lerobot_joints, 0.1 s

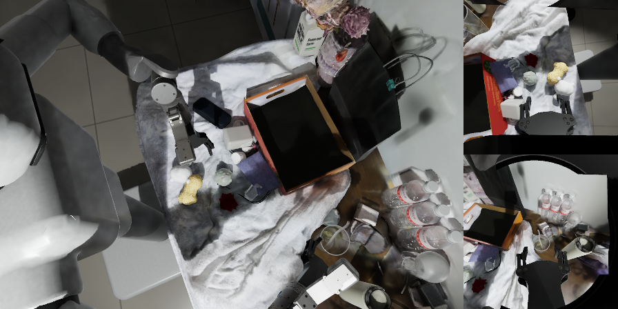R joints -5 18 22 -116 -8 54 48, 470 -325 224, 80 22 -56, 28 -96 2, 72. L joints -36 53 63 -126 -5 48 -53, 276 56 129, 4 -46 -89, -99 12 -11, 68. Camera 267 -220 969, 11 27 -96, 92 -39 0
{"right_j1.pos": -5.5, "right_j2.pos": 17.9, "right_j3.pos": 22.2, "right_j4.pos": -116.4, "right_j5.pos": -8.3, "right_j6.pos": 54.4, "right_j7.pos": 47.8, "right_grip.pos": 100, "left_j1.pos": -36.3, "left_j2.pos": 53.4, "left_j3.pos": 63.0, "left_j4.pos": -125.6, "left_j5.pos": -4.6, "left_j6.pos": 47.7, "left_j7.pos": -53.2, "left_grip.pos": 94}

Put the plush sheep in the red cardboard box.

{"right_j1.pos": -5.5, "right_j2.pos": 17.9, "right_j3.pos": 22.2, "right_j4.pos": -116.4, "right_j5.pos": -8.3, "right_j6.pos": 54.4, "right_j7.pos": 47.8, "right_grip.pos": 100, "left_j1.pos": -43.0, "left_j2.pos": 47.9, "left_j3.pos": 70.2, "left_j4.pos": -123.3, "left_j5.pos": 0.7, "left_j6.pos": 46.9, "left_j7.pos": -61.0, "left_grip.pos": 93}
